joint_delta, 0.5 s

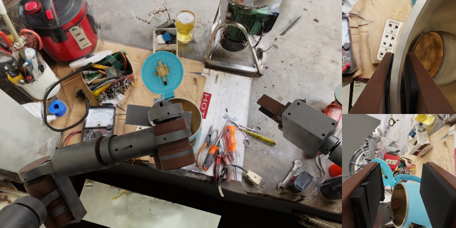R joints 15 79 101 113 -30 -74 57, 492 -105 293, 74 61 -28, -1 -41 -91, 30. L joints -133 -89 150 -99 -18 118 -70, 499 165 183, 35 13 -93, -6 -99 -16, 7. Camera 235 121 790, 43 0 -90, 0 -100 0

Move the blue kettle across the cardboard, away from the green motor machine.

R500503503502503499499501 L477493488511486510504493
